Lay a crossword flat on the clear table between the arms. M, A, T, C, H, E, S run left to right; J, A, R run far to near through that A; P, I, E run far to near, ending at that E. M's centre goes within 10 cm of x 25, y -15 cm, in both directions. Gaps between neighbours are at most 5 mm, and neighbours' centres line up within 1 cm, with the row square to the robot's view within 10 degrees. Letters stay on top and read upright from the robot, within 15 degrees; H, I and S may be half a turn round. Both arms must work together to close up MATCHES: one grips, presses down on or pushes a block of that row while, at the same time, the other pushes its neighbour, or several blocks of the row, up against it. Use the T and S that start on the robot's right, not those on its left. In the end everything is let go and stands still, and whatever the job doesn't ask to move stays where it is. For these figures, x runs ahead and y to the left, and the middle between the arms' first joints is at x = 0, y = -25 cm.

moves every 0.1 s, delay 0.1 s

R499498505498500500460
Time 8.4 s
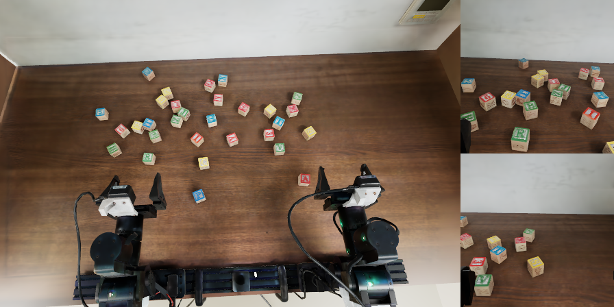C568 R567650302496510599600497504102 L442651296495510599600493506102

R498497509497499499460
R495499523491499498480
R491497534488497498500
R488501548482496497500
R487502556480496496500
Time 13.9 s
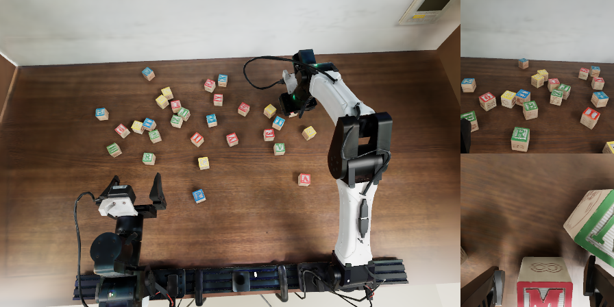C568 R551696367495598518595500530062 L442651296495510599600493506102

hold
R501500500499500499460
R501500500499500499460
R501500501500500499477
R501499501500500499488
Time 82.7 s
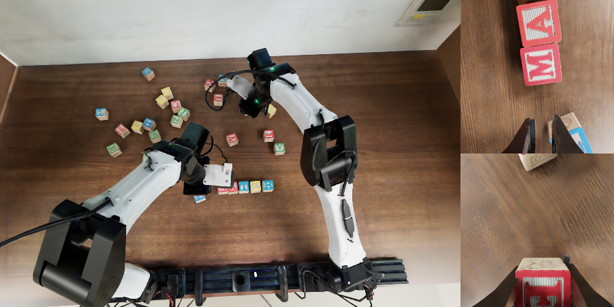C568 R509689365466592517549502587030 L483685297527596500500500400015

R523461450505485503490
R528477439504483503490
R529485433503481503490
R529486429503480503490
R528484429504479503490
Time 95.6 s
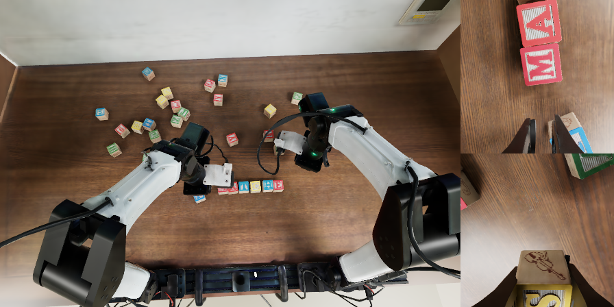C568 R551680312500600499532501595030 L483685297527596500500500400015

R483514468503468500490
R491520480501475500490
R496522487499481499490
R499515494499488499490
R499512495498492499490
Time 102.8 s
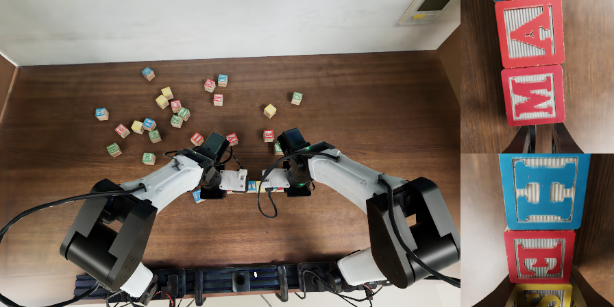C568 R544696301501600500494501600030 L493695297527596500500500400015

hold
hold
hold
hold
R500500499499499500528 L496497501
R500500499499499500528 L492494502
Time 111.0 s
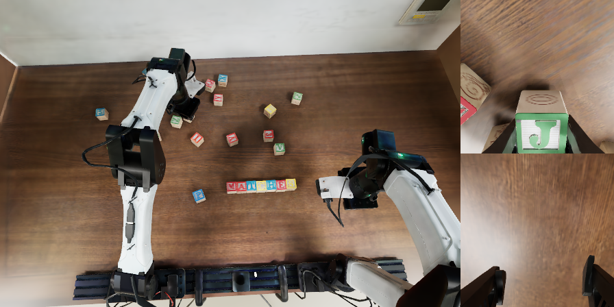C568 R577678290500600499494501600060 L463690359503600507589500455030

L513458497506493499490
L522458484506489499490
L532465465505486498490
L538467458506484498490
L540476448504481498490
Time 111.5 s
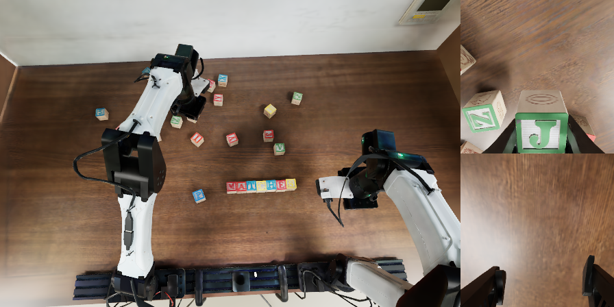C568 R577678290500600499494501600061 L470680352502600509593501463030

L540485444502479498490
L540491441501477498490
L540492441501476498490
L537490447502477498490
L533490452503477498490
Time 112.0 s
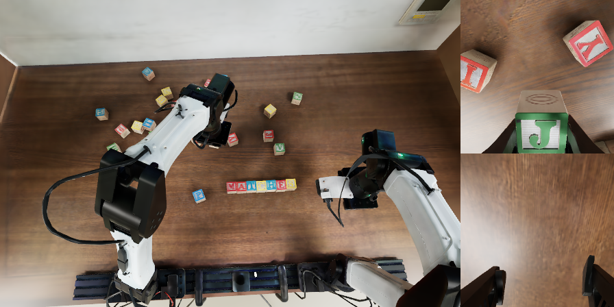C568 R577678290500600499494501600061 L488678327501600508598500481030

L528489461504479498490
L523488466504481498490
L517491475504484498490
L513494481503486498490
L506499489502489499490
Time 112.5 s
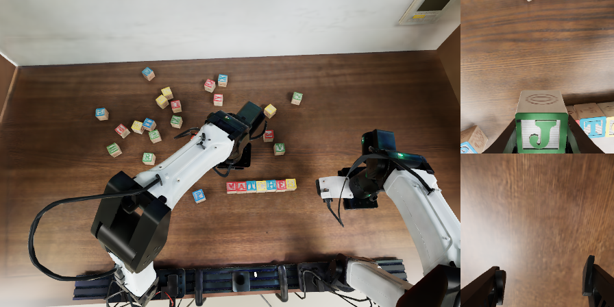C568 R577678290500600499494501600061 L501676311500600509600500499030

L502503494501492500490
L499506497501495501490
L497509498500496502490
L497509497499498502490
L497508497
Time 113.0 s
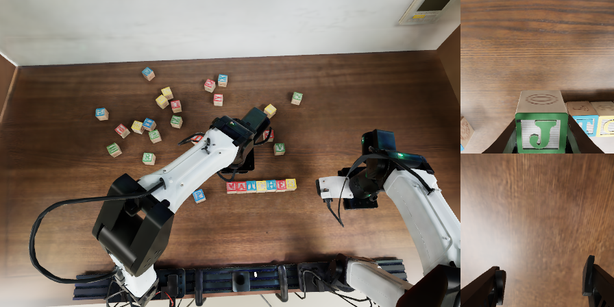C568 R577678290500600499494501600061 L502677309500600509600500506030

L498508497
L498508497
L497508497
L498507497
L498507498
L499505499
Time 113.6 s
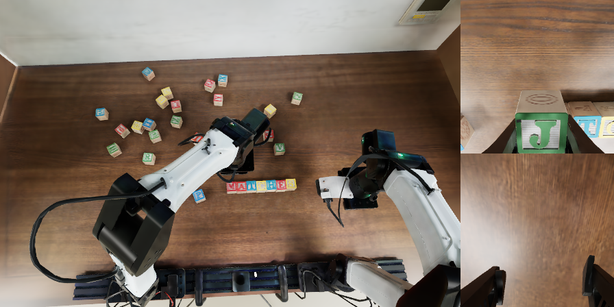C568 R577678290500600499494501600061 L502678309499600508600500506030

L499503500
hold
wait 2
L506501502501500499490
L512503504
L518509505502500499490
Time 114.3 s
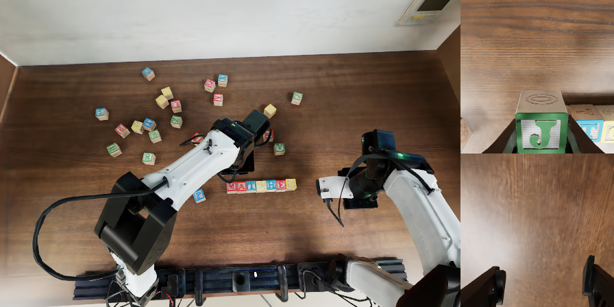C568 R577678290500600499494501600061 L502680309498600508600501507030

L523512508502499498490
L518514508502499498490
L510514507
L504512505
L499513500500499500490
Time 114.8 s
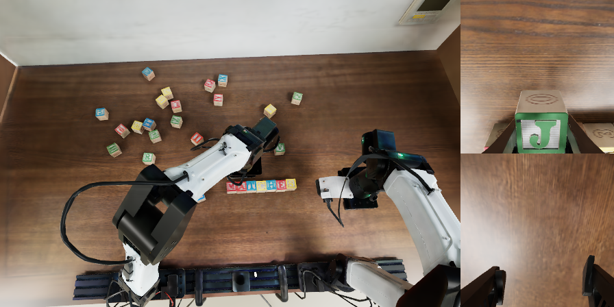C568 R577678290500600499494501600061 L508688310499600509600500507030

L497512497
L498510499
L499506500
L499504500
L499502500
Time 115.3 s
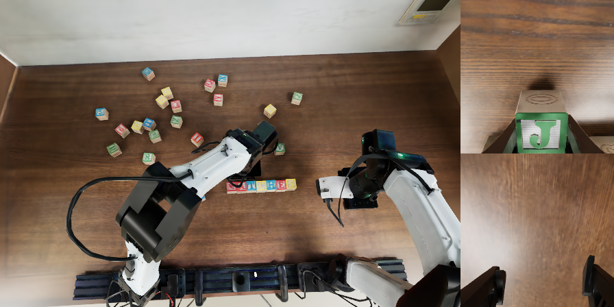C568 R577678290500600499494501600061 L507692309499600509600501507030

hold
hold
hold
L499501500499500500528
L499500500499500500528
L499500500500500500518
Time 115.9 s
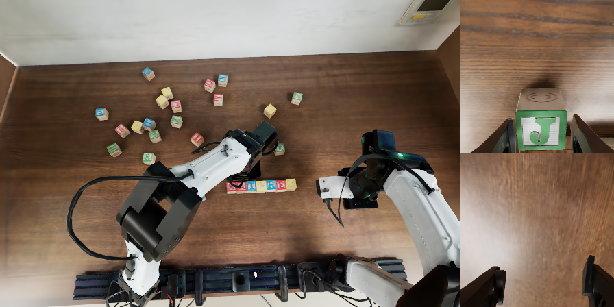C568 R577678290500600499494501600061 L507692309499600509600501507048

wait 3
L500499504497500500500
L500499507495500499500
L502500512495500498500
L504498517496499496500
L506497516497500496500
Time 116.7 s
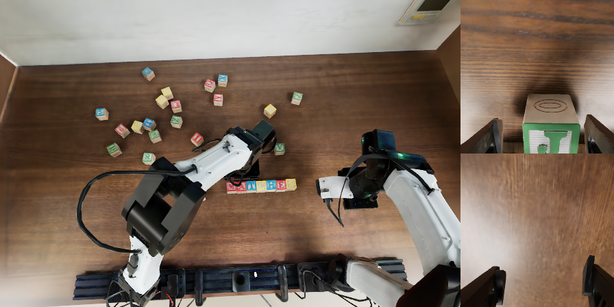C568 R577678290500600499494501600061 L506694310496600504600504508058

L507497512498501496500
L507497507498501496500
L506497503499502497500
L506497503499501497500
L506497502499501497500
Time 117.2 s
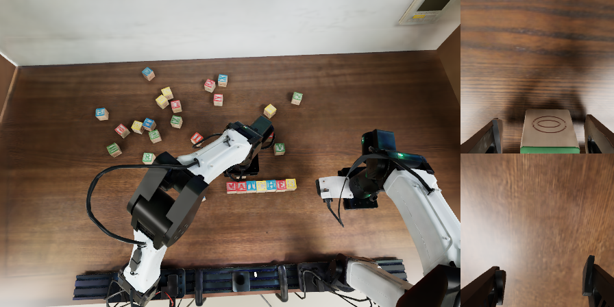C568 R577678290500600499494501600061 L506696311497600501600503508058

L506497502
L505496502
L505497502
L505496503
L505496502
L505496503
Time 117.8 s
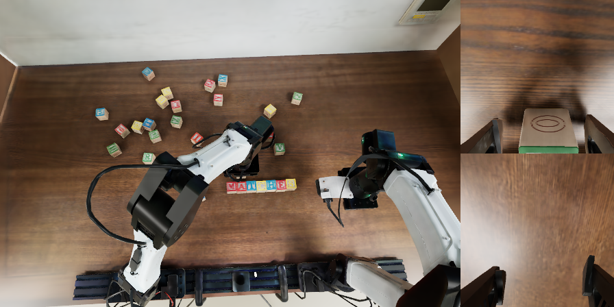C568 R577678290500600499494501600061 L506696311497600500600503508058

L505497503
L504497503
L502497503
L501498502
hold
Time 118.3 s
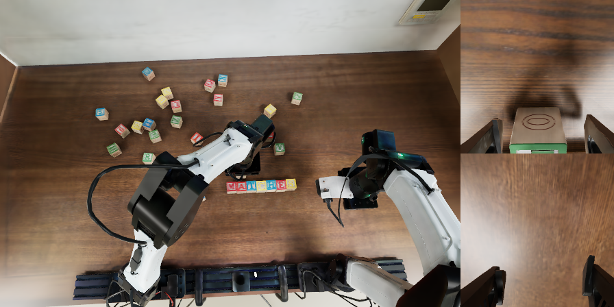C568 R577678290500600499494501600061 L508695312499600500600501507058

hold
hold
L499500501501500501460
L499500501501500501460
L499500501501500501481
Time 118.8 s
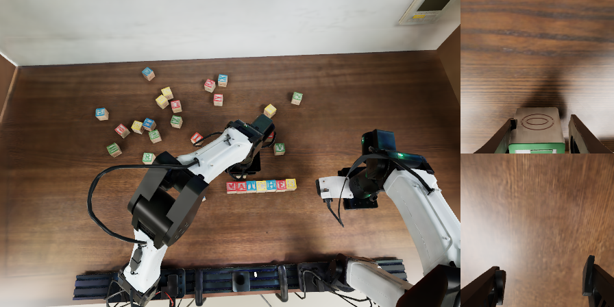C568 R577678290500600499494501600061 L508695312499600500600501507034

L499501500500500500488
L500501500500500500488
L499501499500500500488
L500496496
L501491493501500499490
L502490491
L502489488
L500489487
L501490486
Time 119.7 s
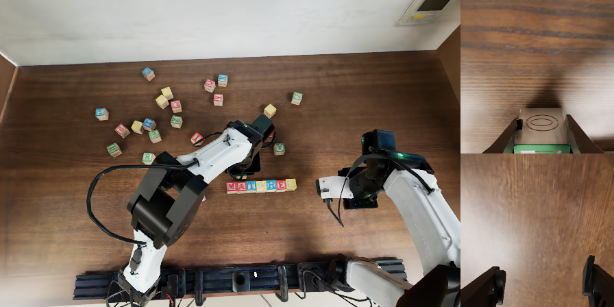C568 R577678290500600499494501600061 L507695311499600500600501507030

L502490488
L503490490503500498490
L502493492502500498490
L501495492
L501497492501500500490
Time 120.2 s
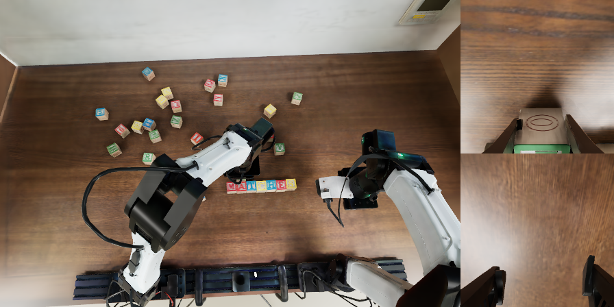C568 R577678290500600499494501600061 L507695309499600499600501507030

L501498492
L501498492
L501498492
L501498492
L501498492
L501498492
L500498493
L500498496
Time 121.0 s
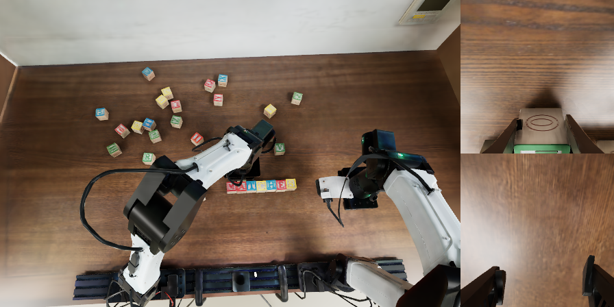C568 R577678290500600499494501600061 L507695308499600500600501507030

L500498499
hold
hold
hold
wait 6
L500499501500500500528
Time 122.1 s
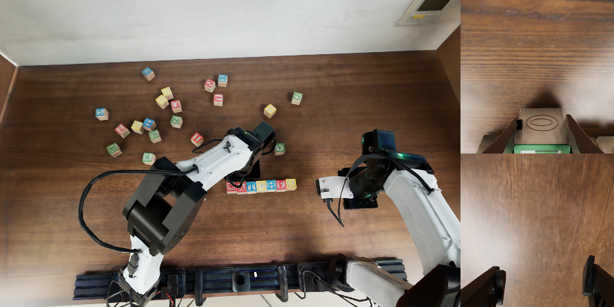C568 R577678290500600499494501600061 L507695307499600500600501507030

L500499501500500500528
L500499501500500500518
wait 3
L500497507
L499495513501499499500
L500490519
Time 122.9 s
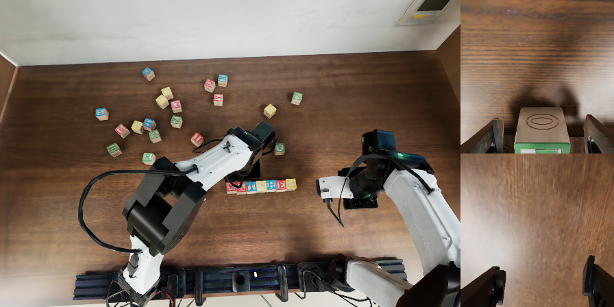C568 R577678290500600499494501600061 L507695307499600500600502507057

L500487523
L500483519
L502481512502500498500
L503478506
L503470504502501498500
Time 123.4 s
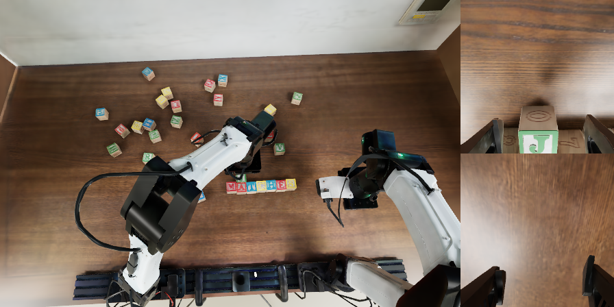C568 R577678290500600499494501600061 L507688311499600500600501508057

L495461510503502497500
L484458514504502496500
L462470516504502497500
L444483517503502498500
L429497510500504500500
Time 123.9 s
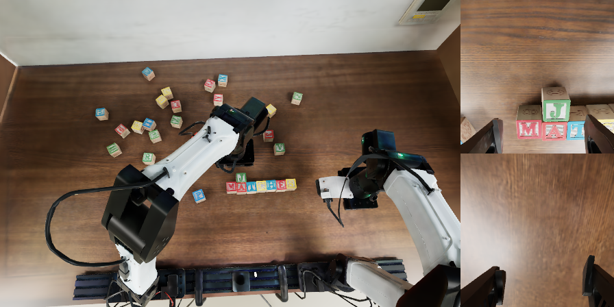C568 R577678290500600499494501600061 L499675313501600503600499508057

L424507506498506502500
L424509506498508502500
L424506507499509501500
L424504508499510500500
L424503507499511500500
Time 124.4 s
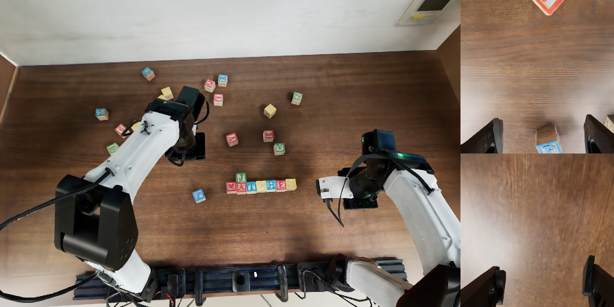C568 R577678290500600499494501600061 L467675317499600503600500507057

L430505509500511500500
L436505510500511500500
L446514507499510500500
L451523505497508500500
L466530502496507500500
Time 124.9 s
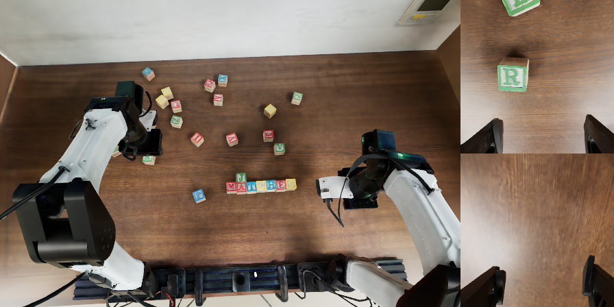C568 R577678290500600499494501600061 L439675320498600504600502502057

L478536498494506499500
L492531496495506499500
L498527493494504498500
L501522494494503499500
L502519495495502499500
